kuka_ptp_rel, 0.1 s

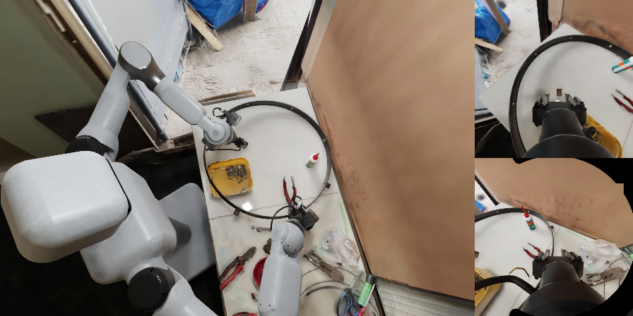R joints -146 -20 95 112 116 -26 37, 538 -274 121, 57 9 -82, 12 -99 -3, 35. L joints 152 48 -101 -110 -151 -6 -69, 486 142 74, 37 6 -93, 32 -95 6, 47. Camera 236 -246 1249, 16 26 -95, 84 -54 -1

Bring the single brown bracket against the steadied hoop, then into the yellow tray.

R: PTP_REL {A1 -0.03, A2 -0.50, A3 -0.01, A4 -0.34, A5 0.23, A6 0.05, A7 0.09}
R: GRIP(34.0)
L: PTP_REL {A1 0.18, A2 0.59, A3 0.00, A4 0.37, A5 -0.05, A6 -0.68, A7 -0.35}
L: GRIP(45.7)
